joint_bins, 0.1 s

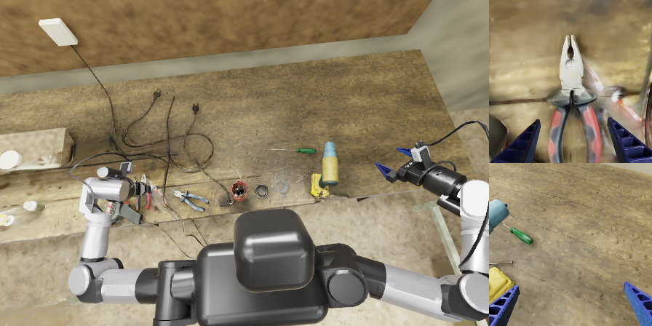R joints 58 -84 -58 -87 33 -58 20, 345 -524 227, 74 38 -56, 47 -88 2, 103. L joints -7 70 11 -102 68 89 79, 349 461 43, 25 0 -97, 0 -100 0, 67. Camera 75 24 1083, 33 -2 -95, -9 -100 -1

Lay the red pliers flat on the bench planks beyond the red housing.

128 128 128 128 128 128 128 255 128 125 126 130 126 125 130 148
